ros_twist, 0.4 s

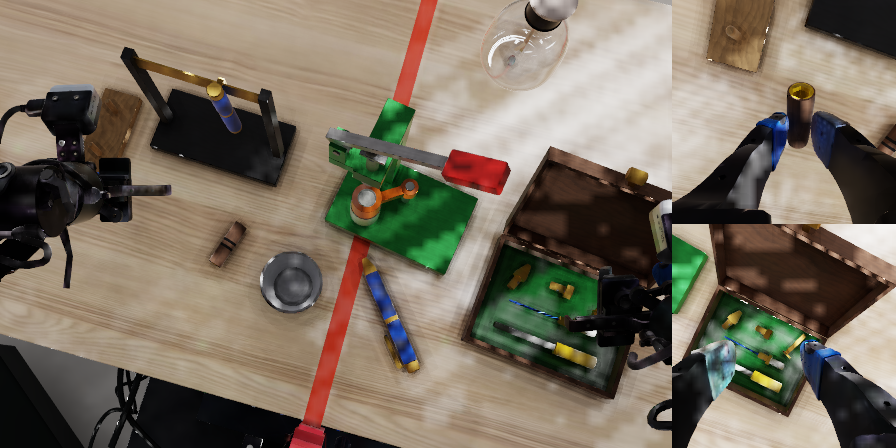R 304 -252 170, 49 15 -86, 35 -94 4, 41. L 274 260 77, 34 1 -94, 26 -96 8, 15. Camera 135 -21 818, 21 6 -98, 27 -96 0

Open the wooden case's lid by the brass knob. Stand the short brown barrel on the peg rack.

right_twist: {linear: {x: -0.097, y: -0.007, z: -0.005}, angular: {x: -0.07, y: 0.25, z: 0.61}}
right_gripper: {position: 0.044}
left_twist: {linear: {x: 0.025, y: 0.039, z: 0.017}, angular: {x: 0.19, y: -0.65, z: 0.00}}
left_gripper: {position: 0.000}
